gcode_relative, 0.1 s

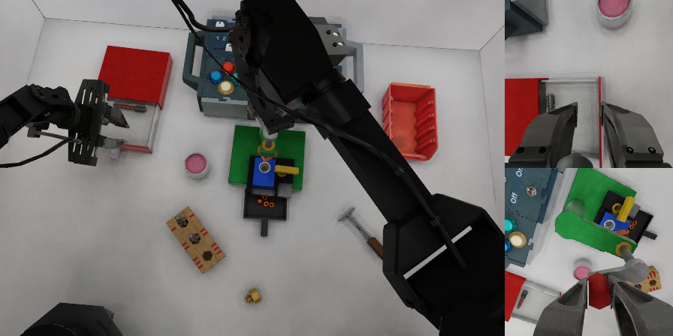R 409 21 267, -1 -1 -100, -91 -42 1, 18. L 410 292 94, 19 -30 -93, -97 6 -22, 25. Camera 154 16 774, 29 1 -96, 9 -100 1

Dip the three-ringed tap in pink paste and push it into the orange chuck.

T1 G91 G1 X0.0 Y0.0 Z0.0 A0.0 B0.0 C0.0 S0.0
T2 G91 G1 X6.9 Y5.9 Z-6.1 A-0.1 B2.2 C-0.2 S26.4
